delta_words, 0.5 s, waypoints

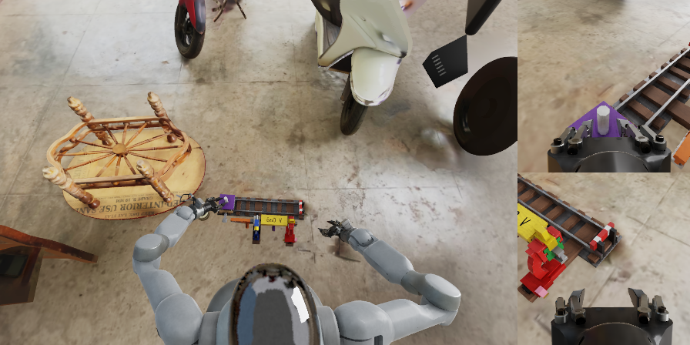R 333 1389 415, -33 82 47, 82 0 57, 64. L -212 1420 571, 55 65 53, 70 0 -72, 34. Camera 1541, -1 88 47, 100 1 0

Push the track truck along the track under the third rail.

R tipaway 0 open 1 L right 12 down 8 away 5 tipaway 0 open 1
